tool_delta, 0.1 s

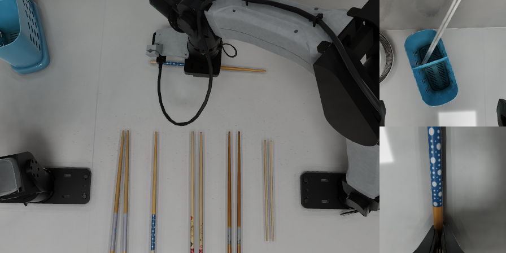R 22 699 258, 0 100 0, 9 0 100, 6. L -341 417 286, 3 89 45, 100 -1 -4, 98. Camera 712, -1 98 18, 100 1 0

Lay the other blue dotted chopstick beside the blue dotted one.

R500501495499500500497 L500500500
